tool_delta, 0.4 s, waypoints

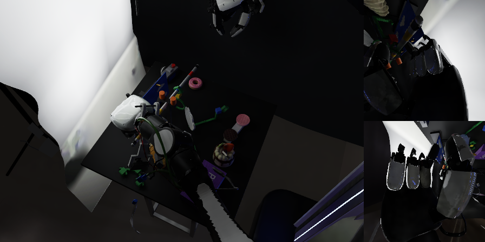R 148 629 734, -12 82 -56, 98 1 -19, 16, tips 36 92 69, 38 50 74, 22 74 7, 37 72 -7, 50 71 -23. L -84 674 417, 32 81 50, -84 0 54, 35, tips 24 -101 79, 24 -40 80, 19 -76 9, 34 -74 0, 49 -77 -18. Camera 832, 0 84 54, 100 0 0

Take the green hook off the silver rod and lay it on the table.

R500500500500500500505t500499500i500501500 L495499506500501501508t500500500
